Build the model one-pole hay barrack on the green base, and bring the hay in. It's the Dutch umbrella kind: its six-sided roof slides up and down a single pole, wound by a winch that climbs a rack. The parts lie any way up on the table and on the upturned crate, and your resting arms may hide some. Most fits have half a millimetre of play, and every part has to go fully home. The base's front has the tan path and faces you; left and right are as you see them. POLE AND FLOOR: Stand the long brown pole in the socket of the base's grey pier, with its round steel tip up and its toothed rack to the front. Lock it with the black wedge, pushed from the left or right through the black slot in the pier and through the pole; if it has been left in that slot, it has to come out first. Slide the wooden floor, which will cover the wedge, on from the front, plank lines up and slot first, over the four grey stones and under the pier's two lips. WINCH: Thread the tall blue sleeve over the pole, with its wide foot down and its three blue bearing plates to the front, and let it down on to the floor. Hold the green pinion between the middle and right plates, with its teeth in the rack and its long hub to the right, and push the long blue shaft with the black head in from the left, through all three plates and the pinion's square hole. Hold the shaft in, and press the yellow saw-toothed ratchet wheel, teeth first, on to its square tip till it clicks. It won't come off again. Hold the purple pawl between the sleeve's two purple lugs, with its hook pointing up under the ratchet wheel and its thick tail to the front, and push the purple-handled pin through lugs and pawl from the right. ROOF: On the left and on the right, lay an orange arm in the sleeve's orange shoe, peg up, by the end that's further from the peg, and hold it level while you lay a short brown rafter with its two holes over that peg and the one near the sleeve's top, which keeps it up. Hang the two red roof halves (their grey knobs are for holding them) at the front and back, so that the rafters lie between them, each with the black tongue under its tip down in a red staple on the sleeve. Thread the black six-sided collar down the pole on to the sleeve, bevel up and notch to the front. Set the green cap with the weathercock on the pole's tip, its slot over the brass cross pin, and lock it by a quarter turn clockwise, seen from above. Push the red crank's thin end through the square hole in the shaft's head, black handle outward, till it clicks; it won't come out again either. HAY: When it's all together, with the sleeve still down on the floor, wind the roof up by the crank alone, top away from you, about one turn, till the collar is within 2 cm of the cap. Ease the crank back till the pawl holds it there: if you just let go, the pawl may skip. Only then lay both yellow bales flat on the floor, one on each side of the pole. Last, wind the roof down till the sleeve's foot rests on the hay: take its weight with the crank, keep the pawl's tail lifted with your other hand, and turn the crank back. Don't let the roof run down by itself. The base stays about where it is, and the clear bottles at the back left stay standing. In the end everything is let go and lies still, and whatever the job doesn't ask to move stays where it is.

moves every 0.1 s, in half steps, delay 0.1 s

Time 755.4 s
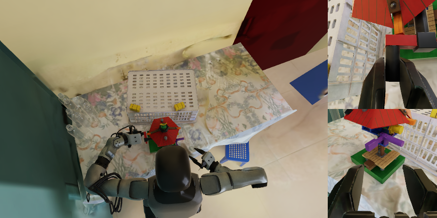C564 R535747307424526560563503578043e591698274 L470748333563563546515549414014e429707268

L501496503
L501496503
L499498502503500499527
L500498500500500500527
L497500503500498500520
L495506503
L497504503
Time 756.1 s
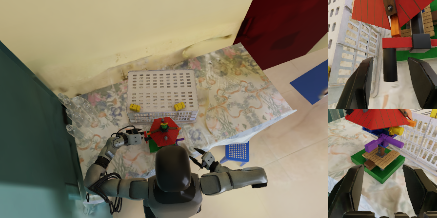C564 R535747307424526560563503578043e591698274 L471747332564562545513549414040e429707268

L497504503
L497504503
L497504503
L497504503
L497504503
L497504503
L497504501
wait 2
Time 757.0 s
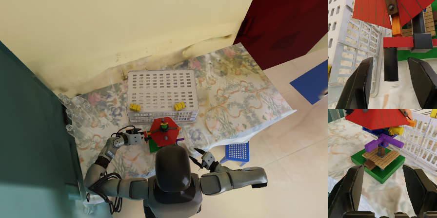C564 R535747307424526560563503578043e591698274 L470747333564562546514549414040e429706267

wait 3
R499504496503496497533 L491496495
R498506493506494495533 L483488488
R497510491509492492520 L479478485
R496508492508494494500 L486474491
R495506494513492493500 L487474494506502500500
